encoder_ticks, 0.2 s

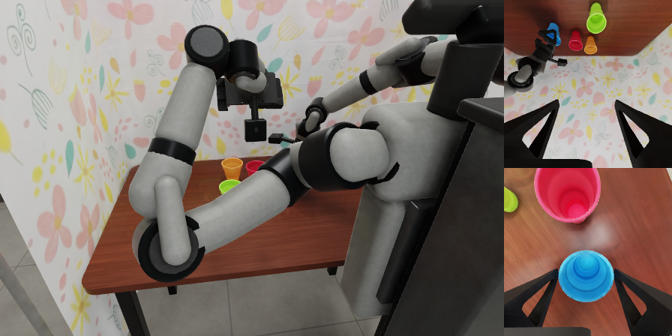R joints -87 -4 -109 -59 100 32 -9, 467 81 76, 17 27 -95, 85 -53 0, 89. L joints 36 71 115 -142 22 -69 -89, 275 252 382, 78 1 -63, -1 100 1, 89. Camera -353 330 586, 85 -12 -51, -14 -99 0
1058,1999,813,1378,3191,2417,1950,89,2456,2851,3355,431,2302,1264,1040,89

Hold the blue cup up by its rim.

1058,1999,813,1379,3190,2417,1951,49,2451,2840,3340,431,2286,1264,1065,50
